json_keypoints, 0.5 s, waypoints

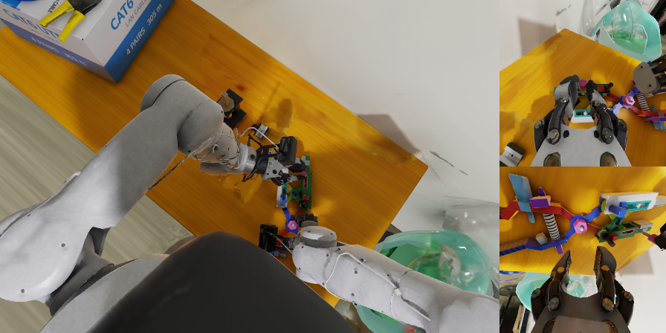R 330 -54 88, 25 14 -96, 79 54 29, 44. L 441 45 111, 48 -81 -34, -84 -53 8, 12. Camera 182 20 1039, 19 16 -97, 63 -78 0
{"right": {"points": [300.1, -71.5, 203.1, 304.8, -71.8, 79.0, 355.1, -37.2, 97.2]}, "left": {"points": [382.9, 141.7, 152.2, 426.9, 36.0, 112.7, 454.3, 53.4, 110.1]}}

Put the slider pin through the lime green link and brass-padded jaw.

{"right": {"points": [300.1, -71.2, 203.2, 304.3, -71.9, 79.0, 355.7, -36.5, 97.6]}, "left": {"points": [390.6, 131.9, 145.9, 432.3, 26.4, 105.7, 450.0, 35.5, 105.1]}}
